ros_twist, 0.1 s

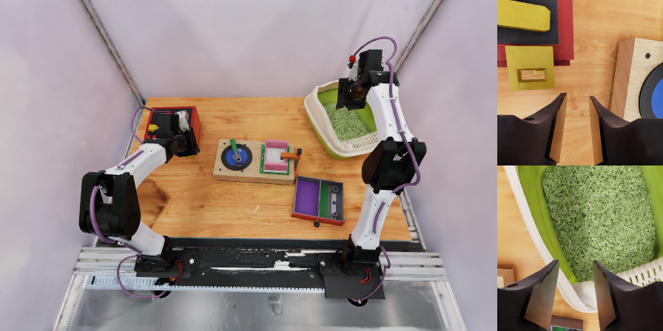R 530 -325 196, 61 0 -79, -1 -100 -2, 38. L 397 247 97, 66 -16 -74, 2 -97 22, 27. Camera -115 11 854, 50 2 -86, 2 -100 -2

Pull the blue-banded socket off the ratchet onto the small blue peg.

right_twist: {linear: {x: -0.058, y: 0.123, z: 0.019}, angular: {x: 0.03, y: -0.11, z: 0.34}}
right_gripper: {position: 0.038}
left_twist: {linear: {x: 0.021, y: -0.097, z: 0.024}, angular: {x: -0.15, y: 0.38, z: 0.02}}
left_gripper: {position: 0.034}
